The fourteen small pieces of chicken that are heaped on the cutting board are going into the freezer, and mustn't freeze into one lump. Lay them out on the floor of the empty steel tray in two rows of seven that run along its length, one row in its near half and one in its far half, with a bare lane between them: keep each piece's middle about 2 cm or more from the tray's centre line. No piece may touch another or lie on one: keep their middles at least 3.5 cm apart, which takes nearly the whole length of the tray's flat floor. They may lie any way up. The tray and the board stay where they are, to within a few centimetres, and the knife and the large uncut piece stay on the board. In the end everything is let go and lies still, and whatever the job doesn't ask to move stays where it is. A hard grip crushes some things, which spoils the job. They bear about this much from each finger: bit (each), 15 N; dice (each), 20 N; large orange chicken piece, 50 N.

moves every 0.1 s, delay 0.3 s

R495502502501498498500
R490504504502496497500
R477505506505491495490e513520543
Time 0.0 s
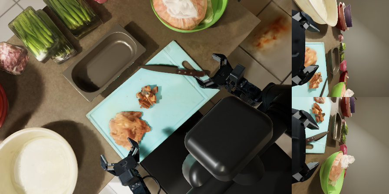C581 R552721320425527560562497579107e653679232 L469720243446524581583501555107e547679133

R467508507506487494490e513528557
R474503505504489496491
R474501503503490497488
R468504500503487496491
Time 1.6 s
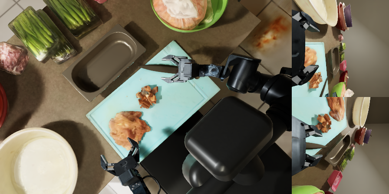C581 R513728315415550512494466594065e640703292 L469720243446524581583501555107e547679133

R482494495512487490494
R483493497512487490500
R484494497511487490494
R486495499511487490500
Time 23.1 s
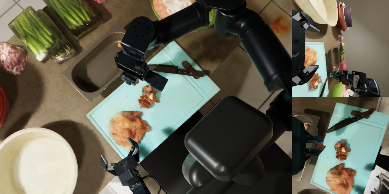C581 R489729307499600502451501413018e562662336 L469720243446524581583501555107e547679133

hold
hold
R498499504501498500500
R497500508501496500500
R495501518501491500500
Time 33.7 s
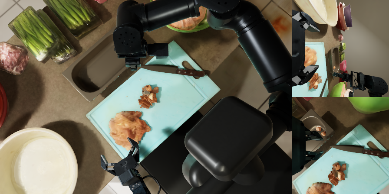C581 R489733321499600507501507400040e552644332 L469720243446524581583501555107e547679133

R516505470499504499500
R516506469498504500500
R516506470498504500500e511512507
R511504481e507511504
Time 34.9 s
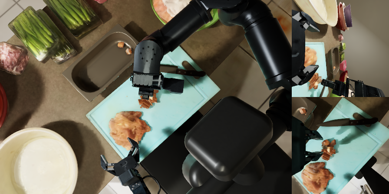C581 R502737294499600501486501401045e560649337 L469720243446524581583501555107e547679133

R504502493
R505502493
R503501495
R502501498
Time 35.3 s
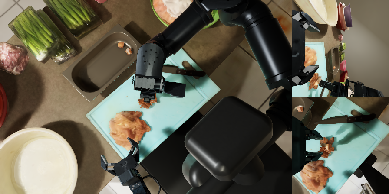C581 R503737291499600501484501401045e560650337 L469720243446524581583501555107e547679133

hold
hold
hold
hold
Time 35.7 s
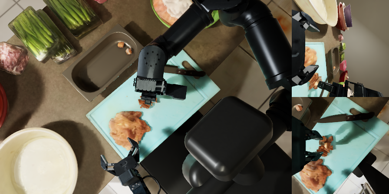C581 R504737290499600501484501401045e561651337 L469720243446524581583501555107e547679133

R503503500
R506505499
R510511498
R513516498
R511519498
R508519498
R504515499
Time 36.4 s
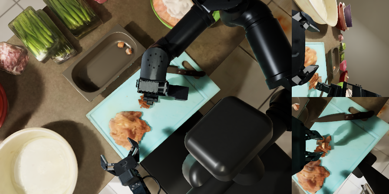C581 R507741290499600502484501401045e562653338 L469720243446524581583501555107e547679133

R502511500
R499505500500501500495
R499502500500501500495
R499500500500501500490
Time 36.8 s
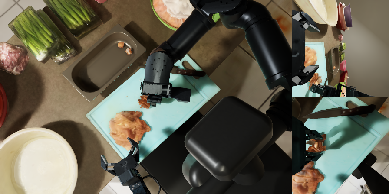C581 R509747289499600501485501401045e563656338 L469720243446524581583501555107e547679133

R500500500500500500490
R500500500500500500490
R500500500500500500490
R500500500500500500490
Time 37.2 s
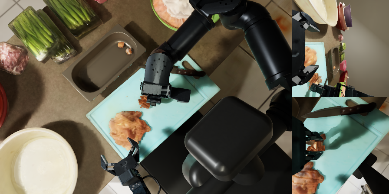C581 R509747289499600501484501401035e563657338 L469720243446524581583501555107e547679133

R500500500500500500490
R500500500500500500490
R500500500500500500490
R500500500500500500490
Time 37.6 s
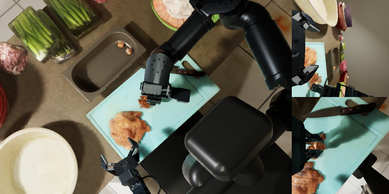C581 R509747289499600501484501401024e563657338 L469720243446524581583501555107e547679133

R500500500500500500495
R500500500500500500495
R500496500500500500495
R500492500500500500505
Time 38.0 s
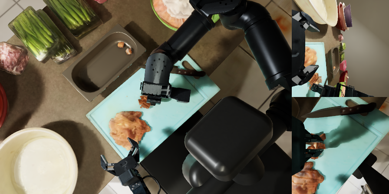C581 R509747289499600501484501401023e563657338 L469720243446524581583501555107e547679133

R499482501
R498475502
R492473507500504501500
R488475511500508501500e505492503
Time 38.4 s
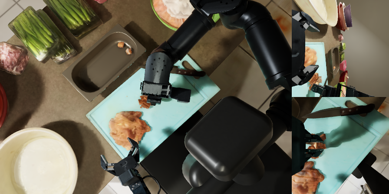C581 R509743289500600501484501401023e564655338 L469720243446524581583501555107e547679133

R480481519501514502500e505497502
R475487523501518502500
R475492525501518501500
R478494523501516501500
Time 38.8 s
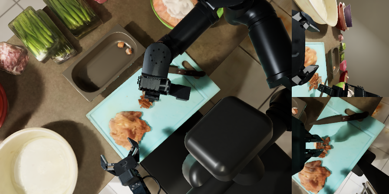C581 R505735293499600501473501404023e565652339 L469720243446524581583501555107e547679133

R482495517501512501500
R486495513501510501500
R487495511500509501500
R489496510500507501500
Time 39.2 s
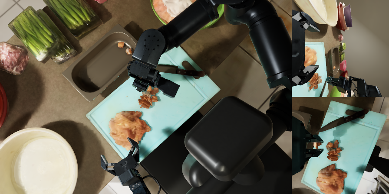C581 R497733301499600502452501412023e565651339 L469720243446524581583501555107e547679133

R491497509501506501500
R492497506501505501500e500505499
R494498504500503500500e500505499
R495499503499503500500
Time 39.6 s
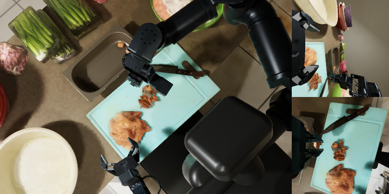C581 R493732305498600503443501418023e564651339 L469720243446524581583501555107e547679133

R495499504500504500500
R494498505500504501500
R495498504500503500500
R497499502
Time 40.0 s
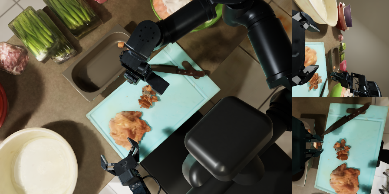C581 R490731307498600503439501421023e564652339 L469720243446524581583501555107e547679133

hold
hold
hold
R496499506501503501500
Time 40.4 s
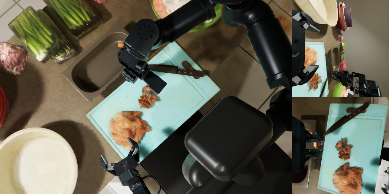C581 R489731308498600503437501423023e564652339 L469720243446524581583501555107e547679133

R493500511501505502500
R486500521502508503500
R481500529502511503500
R483500525502510503500
R483500524501510504500
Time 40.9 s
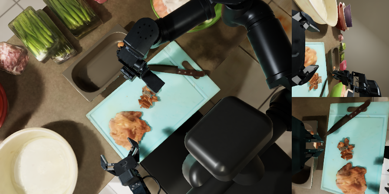C581 R486731313496600505432501427023e563652338 L469720243446524581583501555107e547679133

R481501527501511504500
R479501532502513504500
R487501519502507502500
R487501518501507503500e496508497
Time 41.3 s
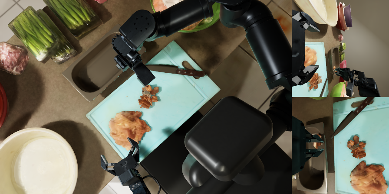C581 R479731324492599508421499439023e562653338 L469720243446524581583501555107e547679133

R482501524501510504500e494510495
R480502530501513504500
R481509528501511504500
R481516527501509504500
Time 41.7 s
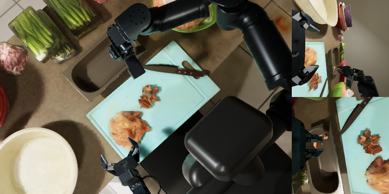C581 R472731333489599512414496450023e559655336 L469720243446524581583501555107e547679133

R489514517501506502500
R494519508
R494523504
R497525504500501500500
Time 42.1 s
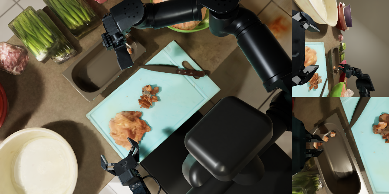C581 R465736344485598515408492461023e554659332 L469720243446524581583501555107e547679133

R498516502
R499513502
R498512502
R499512501
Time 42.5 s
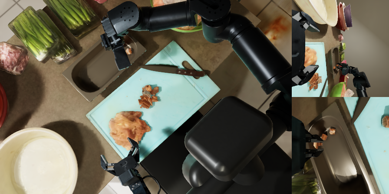C581 R464743345485598515408491463023e551662329 L469720243446524581583501555107e547679133

R500510501
R500509501
R500507501e497508495
R499507500e497508495
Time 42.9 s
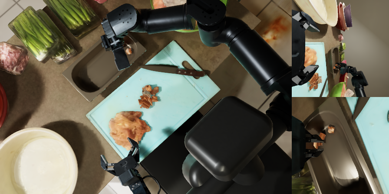C581 R463747346485598515408491463023e549664327 L469720243446524581583501555107e547679133

R499508498
R499506499500500500514
R500503500500500500506
hold
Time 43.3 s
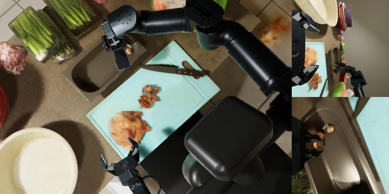C581 R462749346485598515408492463023e548666326 L469720243446524581583501555107e547679133

hold
hold
hold
R501498500
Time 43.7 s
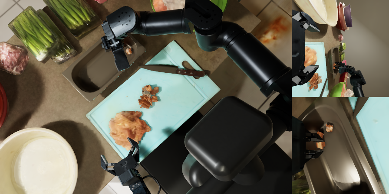C581 R462750346485598515408492463030e548666325 L469720243446524581583501555107e547679133

R501494499
R502482498500500500505
R503471496500500500505
R506464494500501501507
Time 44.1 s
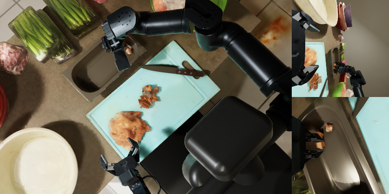C581 R463749346485598515408492462030e549665327 L469720243446524581583501555107e547679133

R509462491499503501500
R516471484497507500500
R521480479496511500500
R516492484497506500500e520507509
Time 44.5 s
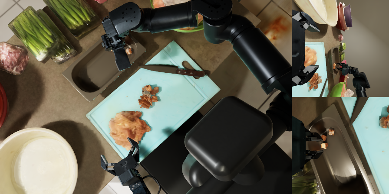C581 R466738343486598515407492465036e555663332 L469720243446524581583501555107e547679133

R518498483497507500500e519512507
R523500478496513500500
R522501477496510500500
R522501477496510500500
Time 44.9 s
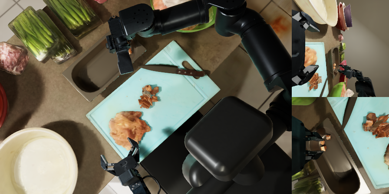C581 R473732337488598513403491478037e564663337 L469720243446524581583501555107e547679133

R526500476496513499500
R522501478497510499500
R522502478497510499500
R525502476497513499500
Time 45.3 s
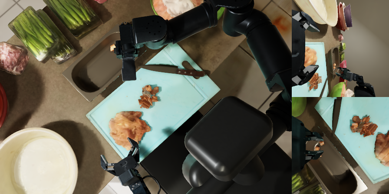C581 R482732328491599510400491497037e570667339 L469720243446524581583501555107e547679133

R522502477497510499500
R522504477496510499500
R525505476496513498500
R523505478497510498500
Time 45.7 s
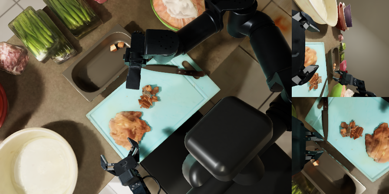C581 R491733320494600507401493513037e574670339 L469720243446524581583501555107e547679133

R523505477497510498500
R524506477497512498500
R522506477497510498500
R518505480498508499500e495500499
